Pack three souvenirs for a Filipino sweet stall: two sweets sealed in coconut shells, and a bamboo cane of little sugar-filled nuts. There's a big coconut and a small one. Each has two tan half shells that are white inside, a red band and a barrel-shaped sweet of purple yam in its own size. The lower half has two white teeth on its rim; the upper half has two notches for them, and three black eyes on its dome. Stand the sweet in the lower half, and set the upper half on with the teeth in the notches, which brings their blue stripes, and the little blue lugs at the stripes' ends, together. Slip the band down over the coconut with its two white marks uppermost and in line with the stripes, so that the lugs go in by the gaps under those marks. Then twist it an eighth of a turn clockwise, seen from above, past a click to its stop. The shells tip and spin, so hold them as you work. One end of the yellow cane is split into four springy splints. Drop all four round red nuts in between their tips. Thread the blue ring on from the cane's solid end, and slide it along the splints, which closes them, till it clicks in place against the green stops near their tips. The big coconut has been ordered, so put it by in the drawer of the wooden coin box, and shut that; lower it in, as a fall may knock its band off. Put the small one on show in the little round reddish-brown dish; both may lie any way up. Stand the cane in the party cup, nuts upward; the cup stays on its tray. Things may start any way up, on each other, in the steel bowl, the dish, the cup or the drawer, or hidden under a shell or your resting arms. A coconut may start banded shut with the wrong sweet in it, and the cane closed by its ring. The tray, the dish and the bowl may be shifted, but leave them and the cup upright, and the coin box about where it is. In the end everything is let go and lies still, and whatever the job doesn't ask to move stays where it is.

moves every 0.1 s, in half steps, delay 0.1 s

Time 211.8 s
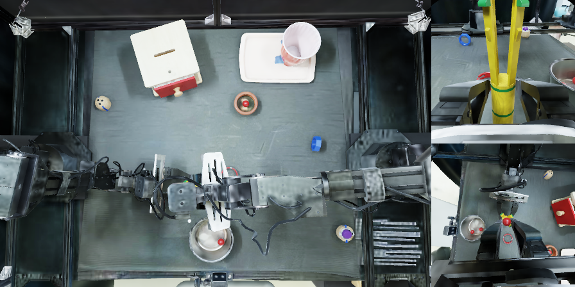C586 R484665242439579494491500600018 L486694240598516490510500599029

R499494499 L497504497
L497502497
hold
L497504497
L497504497
L497504497
L497502497
L497502497
R501500501500500500517 L497502497
R503500500500500500517 L497502497
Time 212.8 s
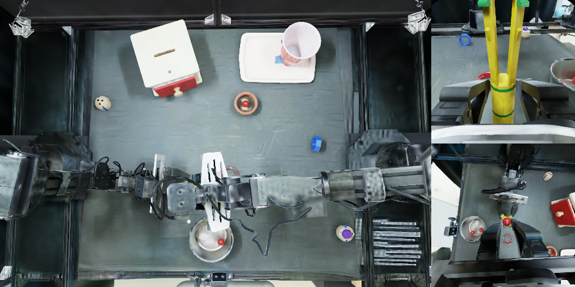C586 R484664242439579494491500600020 L486694240598516490510500599029

R500500500500500500513 L499504499
L499504499
L497504497
L497504497
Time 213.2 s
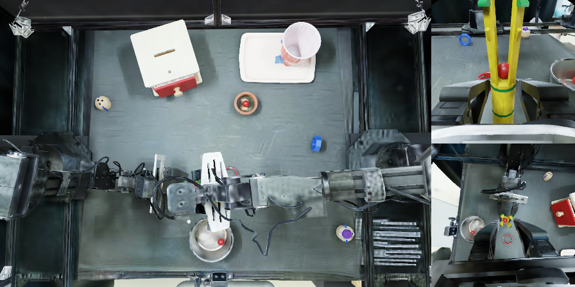C586 R484664242439579494491500600033 L486694240598516490510500599029

L497504497
R501490499
R502478496501498499500 L497504497
R510470475509488489500
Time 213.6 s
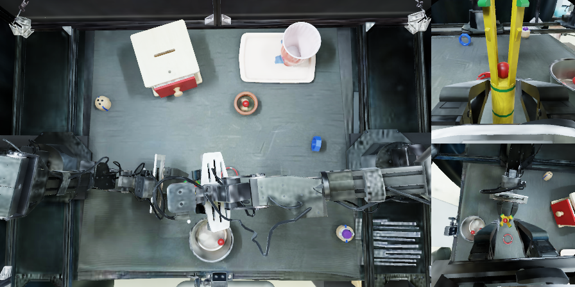C586 R484663242440579494491500600033 L486694240598516490510500599029

R522470453517478483500 L497502497
R529480436521472476500 L497502497
R530490428521470473500 L497502497
R529512431521470473500 L497502497
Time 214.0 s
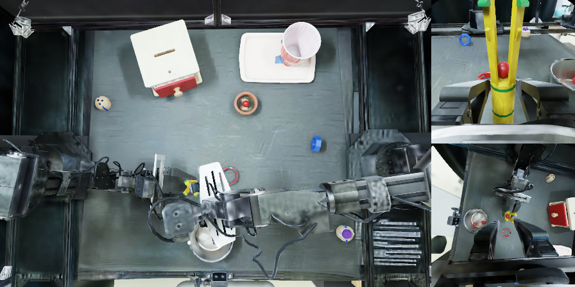C586 R488658234450587495476491597033 L486694240598516490510500599029

R528528438523472474500 L497502497
R526552445520476477500 L497502497
R522568453518480478500 L497504497
R515562463514484485500 L497502497
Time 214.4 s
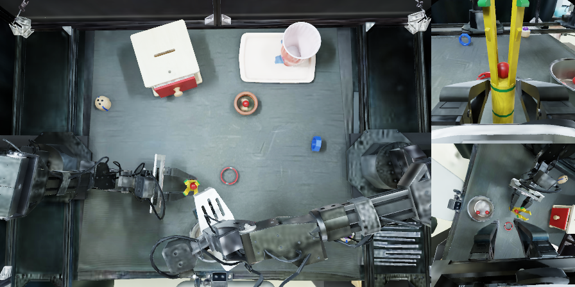C586 R492664225463593499460485591033 L486694240598516490510500599029

R513566467512486487500 L497504497
R514578471512486487500 L497504497
R520592471512486484500 L497502497
R515568478508490488500 L497502497
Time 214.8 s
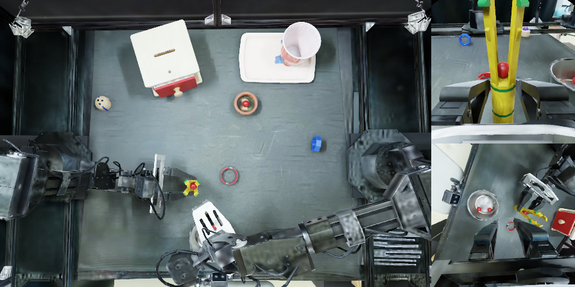C586 R493674220469595503452482586033 L486694240598516490510500599029

R517568477511490488500
R517578474511488488500 L496504498
R520586471511488485500
R518570476509490489500 L497504497
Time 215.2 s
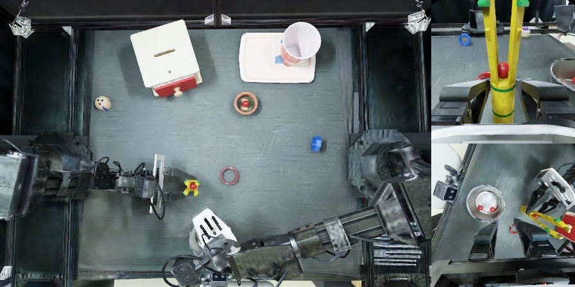C586 R495685217474596505446481582033 L486694240598516490510500599029

R517558483509490489500
R515554484508492491500 L497504497
R516552485508492491500 L497502497
R515542484506492492500 L496504498
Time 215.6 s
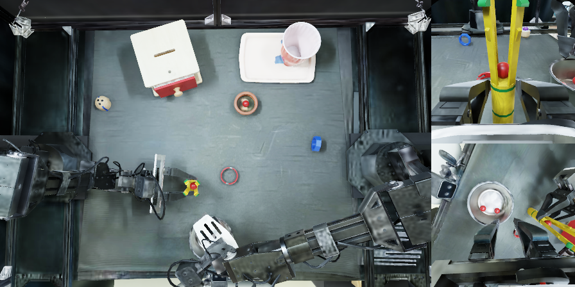C586 R496693214477597508442480579033 L486694240598516490510500599029

R516540488506494492500 L497504497
R513534491505496493500 L499502496
R515530489505496493500 L497502497
R512528492505496493500 L497504497
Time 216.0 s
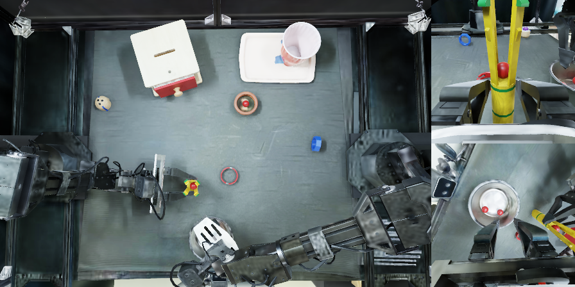C586 R497697213480598509440480578033 L486694240598516490510500599029

R512528489506494495500 L499504499
R512526489504494496500 L497502497
R509518492504496496500 L497504497
R510514493 L497502497
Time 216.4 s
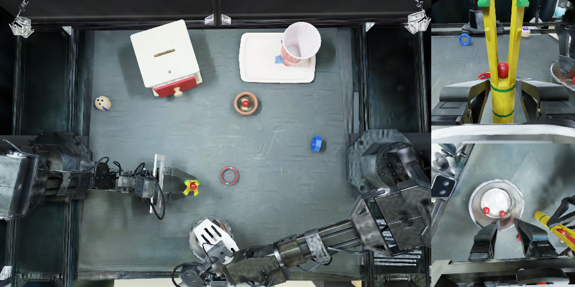C586 R497700212481598510438480576033 L486694240598516490510500599029

R510512496 L497504497
R509508495 L497504497
R509508498 L497502497
R509510498
R506506497 L497502497
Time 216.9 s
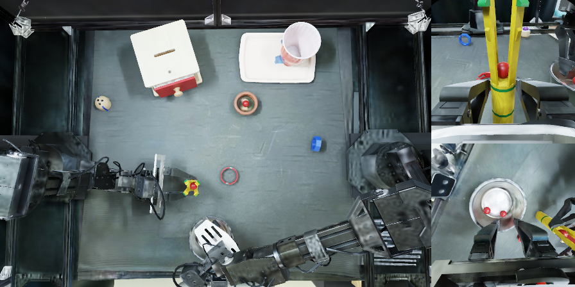C586 R498701212482598511438480576033 L486694240598516490510500599029

R506504497 L497504497
R504504499 L497504497
L499504496
L497504497
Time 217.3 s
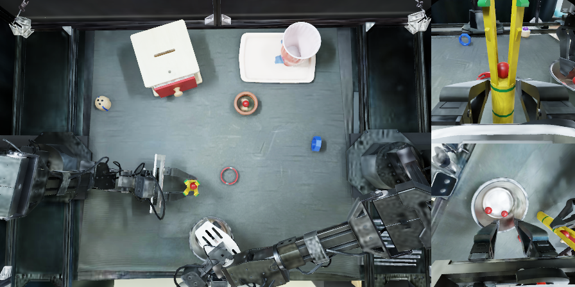C586 R499701211482598511437480575033 L486694240598516490510500599029

L497502497
L497504497
L497504497
L497504497
L497502497
L497504497
L497504497
R497514503 L497502497
R494524503
R494530505 L497504497
R495522507 L497504497
